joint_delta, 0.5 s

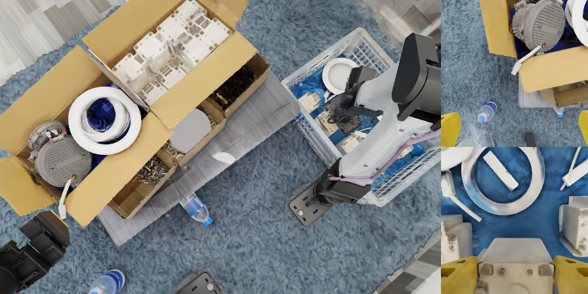R joints -55 118 31 8 9 36, 125 -457 129, -3 -24 -97, -100 4 2, 60. L joints 12 77 99 -84 5 12, 276 275 560, 47 1 -88, -1 -100 -2, 94. Camera 148 -3 996, 15 -11 -98, -61 -79 0

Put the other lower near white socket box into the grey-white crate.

R496644501677507510459
